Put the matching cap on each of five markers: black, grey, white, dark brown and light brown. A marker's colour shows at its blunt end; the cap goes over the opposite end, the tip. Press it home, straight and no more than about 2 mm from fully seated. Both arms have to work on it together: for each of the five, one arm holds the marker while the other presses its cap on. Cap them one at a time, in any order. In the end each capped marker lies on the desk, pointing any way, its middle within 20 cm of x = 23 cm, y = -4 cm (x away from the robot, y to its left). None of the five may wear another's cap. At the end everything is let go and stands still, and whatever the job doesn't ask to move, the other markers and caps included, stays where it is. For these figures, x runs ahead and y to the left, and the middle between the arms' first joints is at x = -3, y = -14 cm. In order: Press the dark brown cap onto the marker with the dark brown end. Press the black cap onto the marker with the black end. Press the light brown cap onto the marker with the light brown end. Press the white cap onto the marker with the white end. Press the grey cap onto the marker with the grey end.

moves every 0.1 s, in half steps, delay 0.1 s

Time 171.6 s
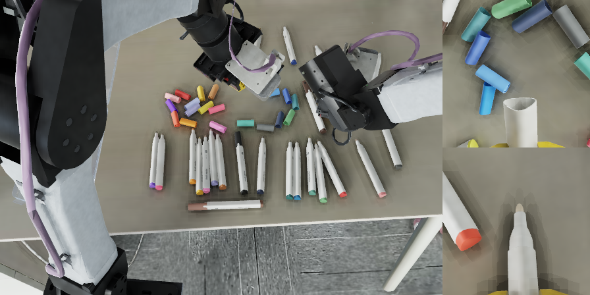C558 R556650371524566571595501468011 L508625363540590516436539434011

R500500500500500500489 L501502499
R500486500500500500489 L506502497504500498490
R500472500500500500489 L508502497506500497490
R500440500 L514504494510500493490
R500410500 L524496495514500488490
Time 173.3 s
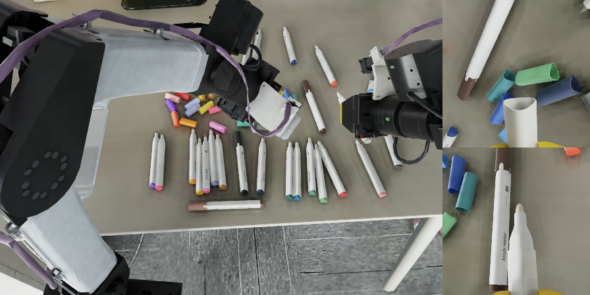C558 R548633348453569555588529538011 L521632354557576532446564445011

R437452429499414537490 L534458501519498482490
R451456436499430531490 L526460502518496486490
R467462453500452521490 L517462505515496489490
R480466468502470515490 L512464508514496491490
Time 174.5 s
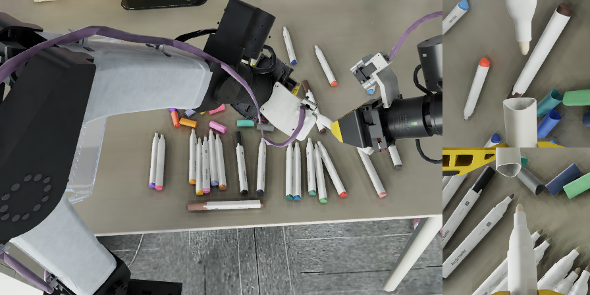C558 R540628338426560532563543565011 L525626354561569539451572450011

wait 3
L501504499
L503506500
L504508498
L506510500
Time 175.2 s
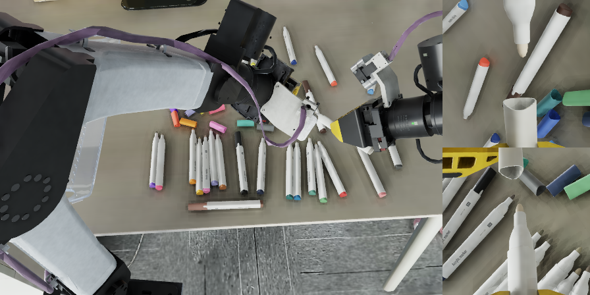C558 R540628338426560532563543565011 L525626354561569539451572450011

L503512500
L503512500
L500512500
L499514499
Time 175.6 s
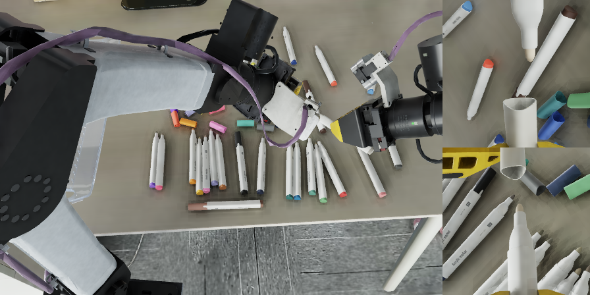C558 R540628338426560532563543565011 L526626354562568539452572451011

L499514499
L499514499
L499514499
L499514499
L499512499
L499506499
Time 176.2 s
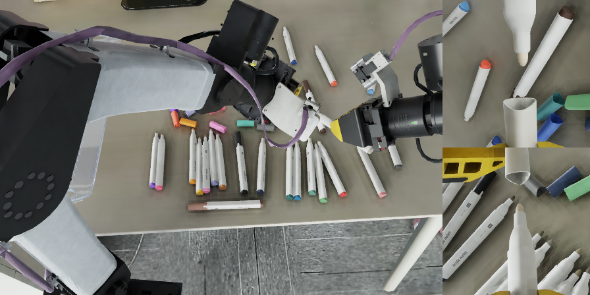C558 R540627338426560532563543565011 L526627354561569539451572450011

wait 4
L501500499
L504500496
L505500494
L508500491
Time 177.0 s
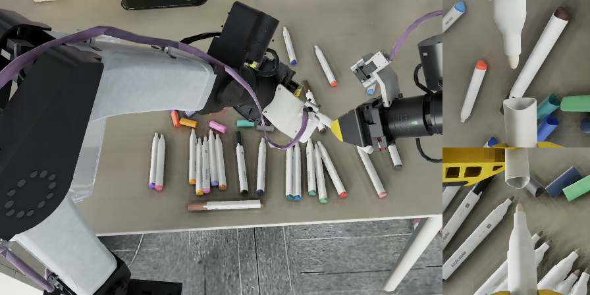C558 R540627339427560532563543565011 L526628354561569538451571450011

L510498493
L510498493
L510496493
L512496490
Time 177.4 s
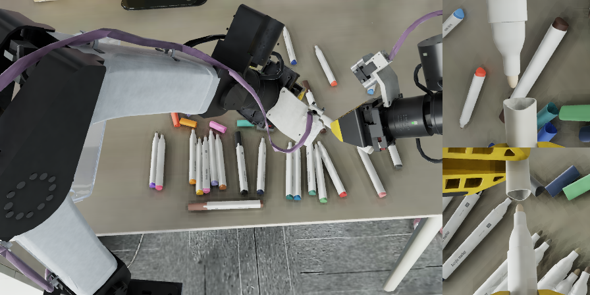C558 R541628338427560532563543565011 L528628352561569539451571450011

L514498485
R499496501 L516498482
R497496500 L516498482
R497496500 L517498478
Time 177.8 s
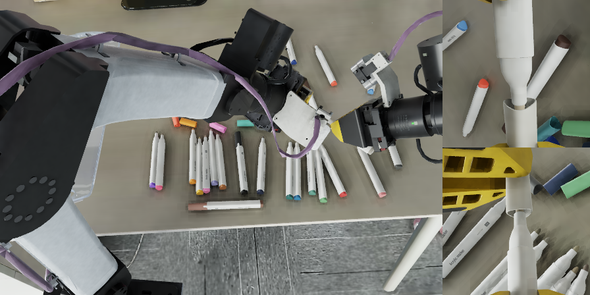C558 R541628338427561532564542564011 L531628350562569538451571450011

R497496500 L519498477
R499496501 L519498477
R497496500 L517498478
R497494503 L519496477
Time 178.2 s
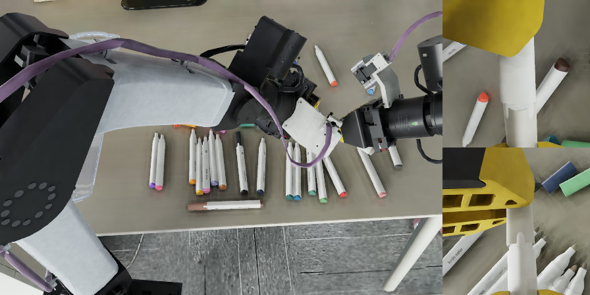C558 R541628338428561532564542564011 L533629348561569539452571449011

R497494503 L523494475
R496492504 L519494477
R496492504 L517492478498506496490
R496492504 L504492493498508496490
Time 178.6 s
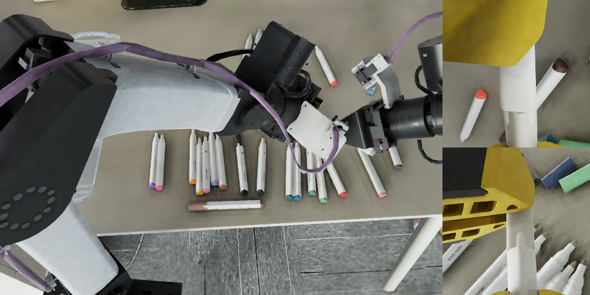C558 R541629338428562531564543564011 L533629347558570542452571448011

R496492504 L489492506498508496490
R496492504 L490492505498508496490
R496494504 L496494499498508496490
R497496500 L494496495497506497490
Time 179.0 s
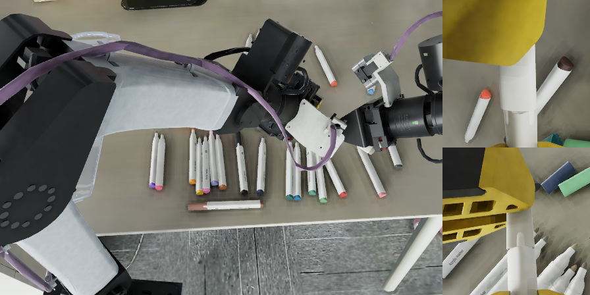C558 R541628339427560532564544563011 L533628348560568541452572451011

L495498493496506499490
L494498492496504499490
L494500492496504499490
L495500490496504499490
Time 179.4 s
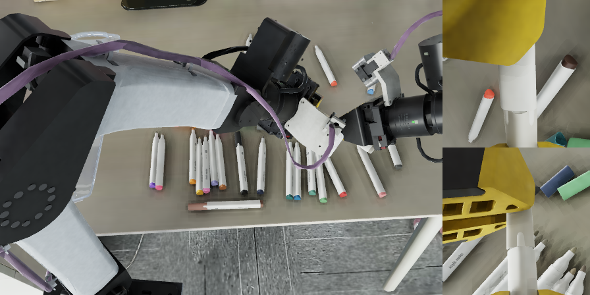C558 R541628339427560533564543563011 L533628348561568541452573451011

L495500490496504499490
L497502492
L498502493
L498502493
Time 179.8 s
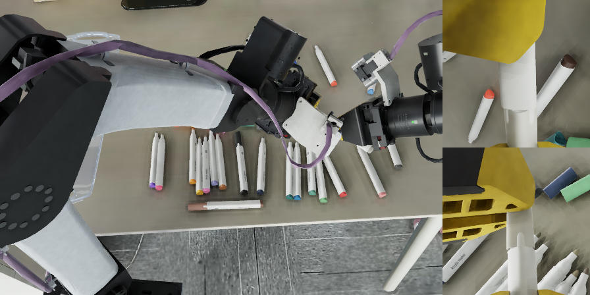C558 R541627339427560533564543564011 L533627348562568540452573451011

L500504494
L500504494
L501504496
L501504496
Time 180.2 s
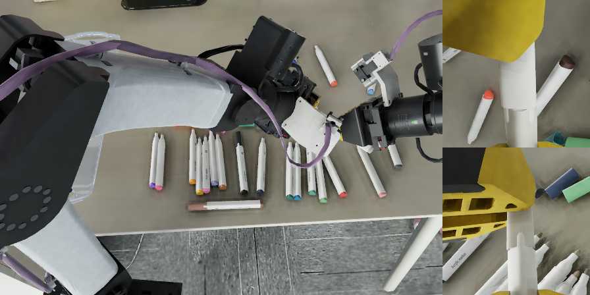C558 R540627339426560532563543565011 L533627348562568539452572450011

L501504496
L501504496
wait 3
L497502500499500501514
L497502500499500501513
L496500499500500503511
R501504501 L496490504
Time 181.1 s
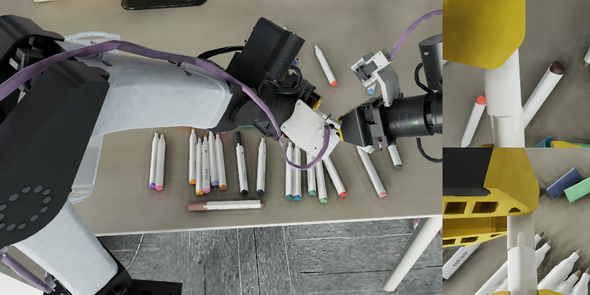C558 R540627338426560532562542566011 L532628347562569537451571450023

R501504501 L483478498
R501504501 L473466491
R503506506 L466462493497490506500
R506506505 L462466500493484510500
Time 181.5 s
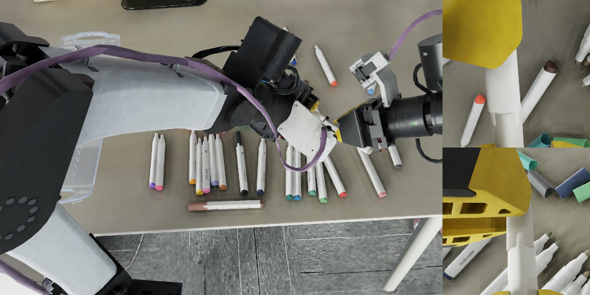C558 R539626338425558532561542567011 L529626343561572534449568448023

R509512508498510496490 L463482520480470519500
R510518507498514493490 L465484541474456525500
R516528515504526487490 L466488558464442530500
R521540522506540481490 L454510559454434539500
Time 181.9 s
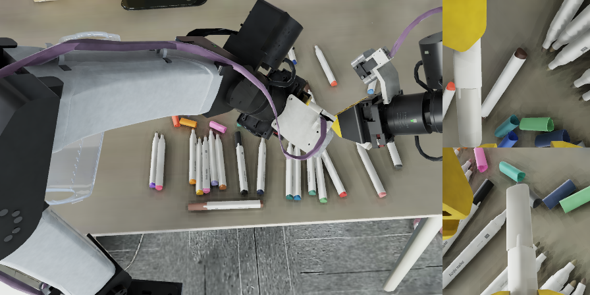C558 R541627342430559540568538563011 L526624345547583529451552430023

R530556530510556471490 L443528551441430541500
R537564539513568465490 L438528544437430540500
R545570549512578460490 L439524534441436532500
R555582553508584456490 L446520526445442528500
